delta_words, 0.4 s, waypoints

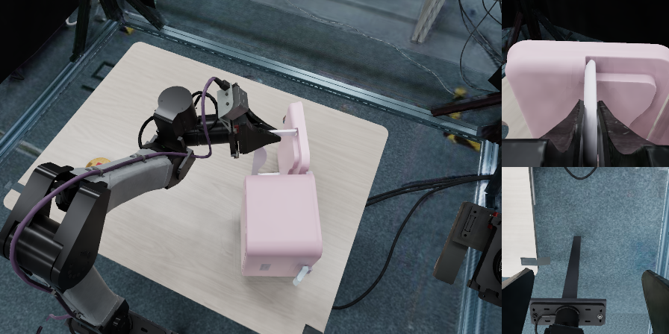R 305 499 97, 20 88 44, 91 -1 -41, 87. L 47 598 389, 100 -1 9, 9 0 -100, 9. Camera 801, 0 88 47, 100 0 0

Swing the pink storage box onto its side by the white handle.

R right 0 L left 5 down 5 away 2 tipnear 1 cw 1 tipright 3 close 9
